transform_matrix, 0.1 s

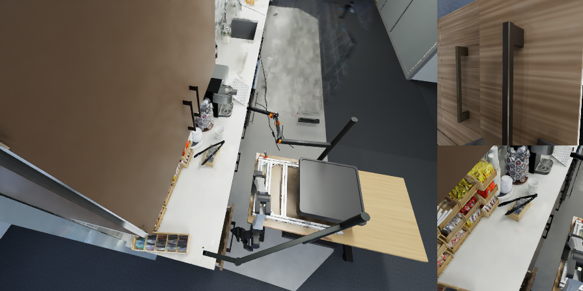R 107 379 90, 78 25 -57, 58 1 81, 66. Camera 156 680 1719, 12 -53 -84, -98 -22 0
matrix: -0.209 0.584 0.784 0.107 0.967 0.006 0.254 0.379 0.143 0.812 -0.566 0.090; gripper: 0.066

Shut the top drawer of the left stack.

matrix: -0.219 0.568 0.793 0.142 0.966 0.011 0.259 0.384 0.138 0.823 -0.551 0.096; gripper: 0.067
